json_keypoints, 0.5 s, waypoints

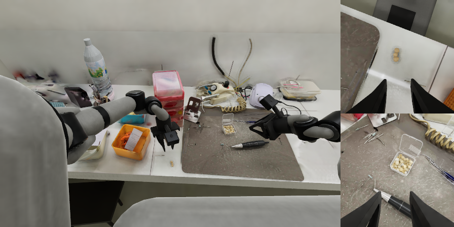R 483 -271 141, 56 43 -71, 61 -79 0, 35. L 436 69 71, -39 -13 -91, -32 95 0, 30. Base. Camera 65 60 647, 70 0 -72, -1 -100 -1
{"right": {"points": [416.7, -322.1, 226.2, 466.8, -248.9, 141.0, 500.1, -292.2, 140.8]}, "left": {"points": [483.2, 84.9, 179.8, 428.3, 92.9, 70.6, 444.0, 45.8, 70.5]}, "base": [0.0, 0.0, 0.000]}

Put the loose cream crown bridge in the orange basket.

{"right": {"points": [416.7, -322.0, 226.3, 466.4, -248.4, 140.9, 500.4, -292.7, 140.8]}, "left": {"points": [479.9, 72.2, 171.8, 424.6, 83.8, 63.0, 437.0, 34.9, 63.2]}}
